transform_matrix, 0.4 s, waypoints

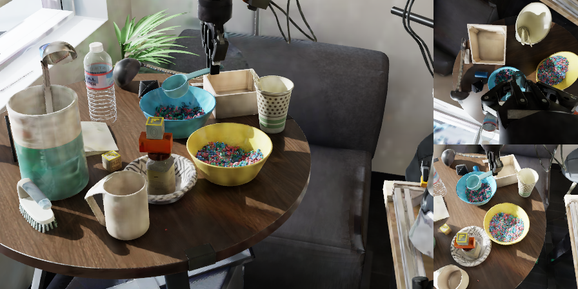R 542 -85 158, 2 0 -100, -42 91 -1, 21. Camera 361 1142 730, 12 -84 -53, -99 -14 0
matrix: -0.909 -0.416 0.024 0.542 -0.416 0.909 -0.003 -0.085 -0.021 -0.012 -1.000 0.158; gripper: 0.021

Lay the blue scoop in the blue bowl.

matrix: -0.944 -0.329 -0.001 0.563 -0.329 0.944 0.005 -0.098 0.000 0.005 -1.000 0.116; gripper: 0.000
